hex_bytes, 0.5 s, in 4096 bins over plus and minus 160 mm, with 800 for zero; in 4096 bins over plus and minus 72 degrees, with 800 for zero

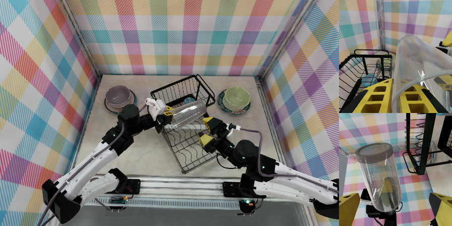R 129 632 319, -66 6 75, -5 99 -12, 93. L 8 608 381, 88 11 46, 47 -5 -88, 5. Camera 962, -1 85 53, 100 1 0

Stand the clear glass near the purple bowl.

87174A7E486078453B75D96A7573109AE742740FFF
